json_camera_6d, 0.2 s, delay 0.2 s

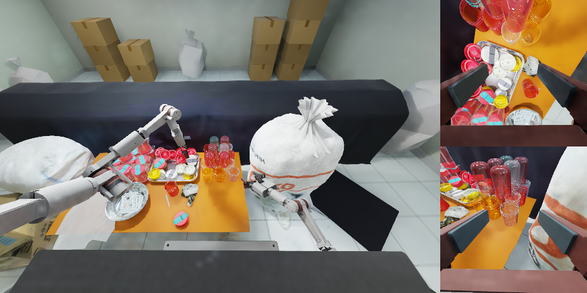R 162 172 881, -40 -22 89, 89 -34 32, 78. L -202 38 905, 13 64 76, 34 69 -64, 78. Base. Camera 950, 0 -68 -73
{"right": {"position": [0.162, 0.172, 0.881], "rotation": [-0.233, -0.914, -0.332, 0.885, -0.340, 0.317], "gripper": 0.078}, "left": {"position": [-0.202, 0.038, 0.905], "rotation": [0.932, -0.339, 0.125, 0.337, 0.688, -0.643], "gripper": 0.078}, "base": [0.000, 0.000, 0.000]}

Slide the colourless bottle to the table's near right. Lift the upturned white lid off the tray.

{"right": {"position": [0.162, 0.188, 0.898], "rotation": [-0.232, -0.914, -0.332, 0.886, -0.340, 0.316], "gripper": 0.078}, "left": {"position": [-0.202, 0.054, 0.923], "rotation": [0.933, -0.339, 0.124, 0.336, 0.689, -0.642], "gripper": 0.078}, "base": [0.000, 0.000, 0.000]}
